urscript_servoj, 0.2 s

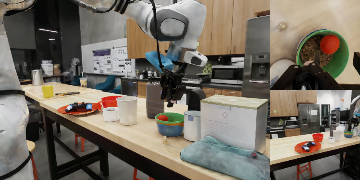R joints -33 -6 -5 -120 22 107 -5, 445 -243 133, 14 33 -93, 63 70 34, 55. Camera -180 -481 282, 85 51 -15, 51 -86 -4
servoj([-0.5778, -0.1095, -0.0888, -2.0882, 0.3768, 1.8717, -0.0947])
rq_move(96)

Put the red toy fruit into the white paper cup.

servoj([-0.5894, -0.0565, -0.1114, -2.0328, 0.4208, 1.8219, -0.1425])
rq_move(95)
